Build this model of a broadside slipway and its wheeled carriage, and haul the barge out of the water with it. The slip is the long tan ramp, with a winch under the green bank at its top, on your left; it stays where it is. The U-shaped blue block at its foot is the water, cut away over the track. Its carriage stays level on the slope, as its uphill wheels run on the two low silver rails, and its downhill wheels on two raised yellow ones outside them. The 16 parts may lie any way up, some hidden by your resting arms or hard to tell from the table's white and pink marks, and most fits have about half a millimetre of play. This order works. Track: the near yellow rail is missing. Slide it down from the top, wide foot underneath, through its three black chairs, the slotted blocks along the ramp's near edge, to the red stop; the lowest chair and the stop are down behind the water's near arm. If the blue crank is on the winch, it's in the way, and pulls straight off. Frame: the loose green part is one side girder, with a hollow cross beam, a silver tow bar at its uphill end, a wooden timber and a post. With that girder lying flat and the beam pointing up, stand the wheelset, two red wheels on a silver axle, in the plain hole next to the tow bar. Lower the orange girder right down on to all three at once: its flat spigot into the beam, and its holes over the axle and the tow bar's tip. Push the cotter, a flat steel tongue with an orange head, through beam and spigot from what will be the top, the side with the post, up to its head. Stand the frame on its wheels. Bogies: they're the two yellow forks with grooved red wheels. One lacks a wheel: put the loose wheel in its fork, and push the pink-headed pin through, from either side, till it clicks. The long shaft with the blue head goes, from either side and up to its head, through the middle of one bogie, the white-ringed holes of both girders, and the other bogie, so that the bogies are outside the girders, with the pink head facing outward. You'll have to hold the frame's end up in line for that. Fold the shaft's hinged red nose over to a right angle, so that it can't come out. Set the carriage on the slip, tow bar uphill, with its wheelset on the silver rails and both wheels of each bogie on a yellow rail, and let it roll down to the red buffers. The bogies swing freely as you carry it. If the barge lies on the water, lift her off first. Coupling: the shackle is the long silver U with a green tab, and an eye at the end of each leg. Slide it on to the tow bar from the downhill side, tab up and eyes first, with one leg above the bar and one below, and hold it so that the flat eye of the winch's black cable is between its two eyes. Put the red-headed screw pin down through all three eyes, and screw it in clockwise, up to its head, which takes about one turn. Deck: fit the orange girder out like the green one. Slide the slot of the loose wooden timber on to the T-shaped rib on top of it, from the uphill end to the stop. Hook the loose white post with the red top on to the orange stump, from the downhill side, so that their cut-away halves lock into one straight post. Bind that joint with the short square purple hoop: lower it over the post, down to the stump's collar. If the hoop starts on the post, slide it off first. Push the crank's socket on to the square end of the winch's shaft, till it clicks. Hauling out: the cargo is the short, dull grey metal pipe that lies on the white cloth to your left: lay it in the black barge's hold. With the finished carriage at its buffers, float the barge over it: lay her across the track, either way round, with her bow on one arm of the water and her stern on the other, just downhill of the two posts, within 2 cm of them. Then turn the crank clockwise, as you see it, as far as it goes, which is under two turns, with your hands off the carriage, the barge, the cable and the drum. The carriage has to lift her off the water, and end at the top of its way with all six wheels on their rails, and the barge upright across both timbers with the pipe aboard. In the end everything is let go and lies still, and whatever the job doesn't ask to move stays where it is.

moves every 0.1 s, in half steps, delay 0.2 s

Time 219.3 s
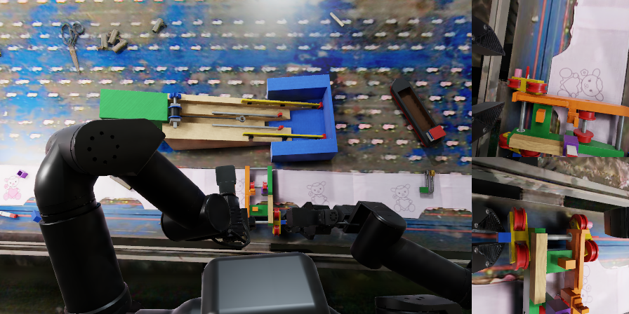C575 R521774263447585500500500600012e617691212 L485754259501600494598500521057e437623281

R502508498 L491502517506486502515
R502504498 L500502502500492500515
L504498496498500500506
hold
hold
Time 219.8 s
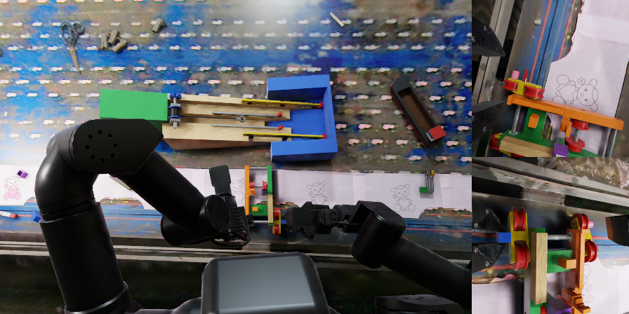C575 R521774263447585501501500600012e617691212 L485754259500600494598501521060e435625281

hold
hold
L498504504502486498460
R500498498 L494508506502470498460
R500498500500500500514 L490514497500454498460
L490518497498442498467e447582506
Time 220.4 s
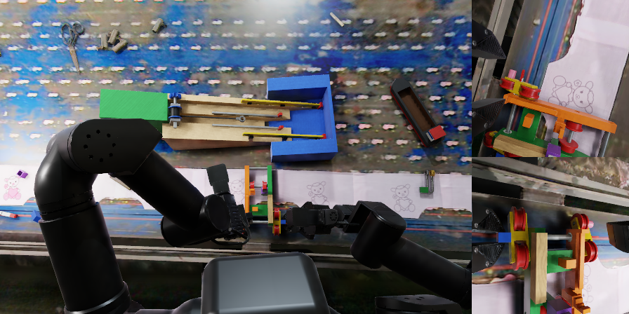C575 R521774263447585500501500600012e617691212 L484755261501600496595500532034e433629282

L490520493498440496478e442594502
R500500500500500500494 L493520491496440494490
R500500500500500500491 L495518492496444494500
R502500500500500500492 L496518498498446496500
R502500500500500500483 L496518496496448496500
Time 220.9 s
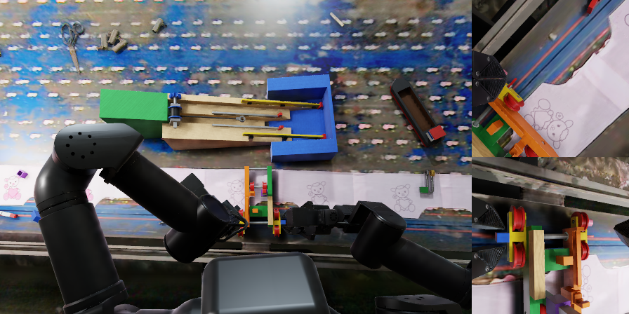C575 R521774263447585500501500600017e617691212 L480758262504600499566498575000e422647281

R502500502500500500485 L496518496496450494500e468572476
R500500502500500500489 L494518496496450496500e472558476
R502500502500500498489 L494516506498452496500
R502500502500500498489 L494516504498454496500
L490518499496454498500
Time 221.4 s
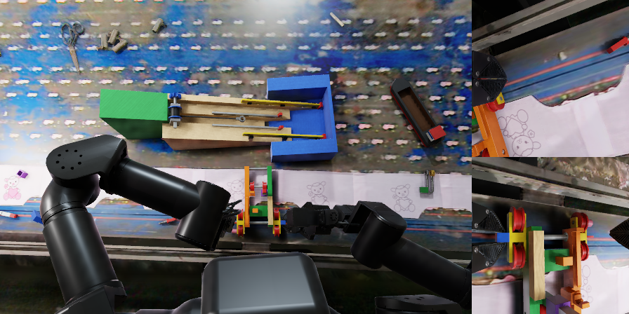C575 R521774263447585500500500600011e617691212 L478762263508600501527497596000e413664276

L494514500496466498500e484494493
L496510500498476498500e490470505
L489504509502490502500
L493502508
hold
